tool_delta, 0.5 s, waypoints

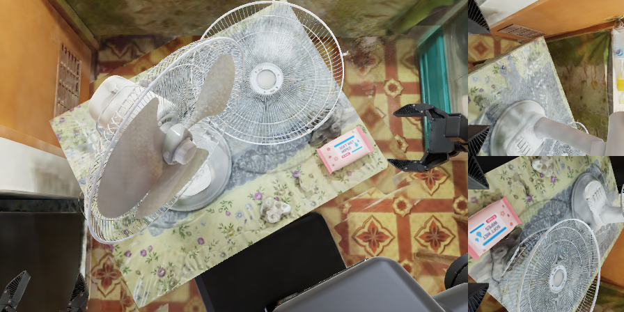R 366 875 193, -70 69 16, 17 -5 98, 108. L -365 791 -104, 3 59 81, 100 0 -4, 108. Camera 1047, 0 99 16, 100 0 0

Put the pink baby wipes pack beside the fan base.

R436525545549488454500
